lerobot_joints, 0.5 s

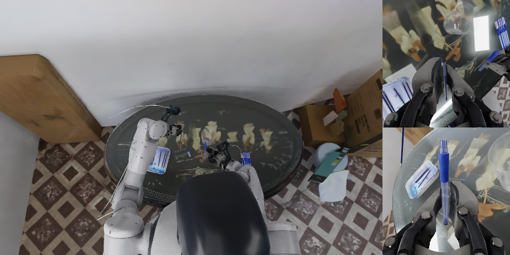R joints -97 -78 81 -92 -49 -32 34, 431 -38 153, 57 78 -27, 60 -62 -51, 8. L joints 63 -80 -74 -83 44 -6 -78, 518 100 231, 32 -54 -78, -41 -82 40, 3. Camera 19 53 1379, 41 0 -91, 3 -100 2
{"right_j1.pos": -97.1, "right_j2.pos": -78.3, "right_j3.pos": 81.0, "right_j4.pos": -91.7, "right_j5.pos": -49.1, "right_j6.pos": -31.9, "right_j7.pos": 33.7, "right_grip.pos": 6, "left_j1.pos": 63.5, "left_j2.pos": -79.7, "left_j3.pos": -74.4, "left_j4.pos": -83.1, "left_j5.pos": 44.4, "left_j6.pos": -6.0, "left_j7.pos": -78.4, "left_grip.pos": 2}

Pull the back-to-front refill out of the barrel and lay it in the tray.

{"right_j1.pos": -97.1, "right_j2.pos": -78.3, "right_j3.pos": 81.0, "right_j4.pos": -91.7, "right_j5.pos": -49.1, "right_j6.pos": -31.9, "right_j7.pos": 33.7, "right_grip.pos": 0, "left_j1.pos": 63.7, "left_j2.pos": -72.6, "left_j3.pos": -67.8, "left_j4.pos": -83.5, "left_j5.pos": 43.3, "left_j6.pos": 0.0, "left_j7.pos": -79.1, "left_grip.pos": 0}
